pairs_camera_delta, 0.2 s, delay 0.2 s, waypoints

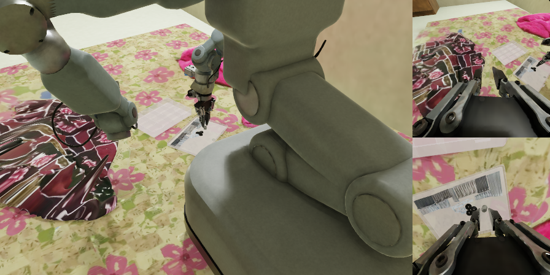R -6 -55 1498, 1 80 60, 69 -44 58, 20. L -292 -65 1163, -25 -3 97, 96 -16 24, 24. Camera 883, 0 -80 -60

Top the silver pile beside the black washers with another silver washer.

R: position x=+0 y=-16 z=-12 rotation rx=+0.1 ry=-0.5 rz=-0.2 grip=+3 | L: position x=+0 y=+0 z=+0 grip=+1
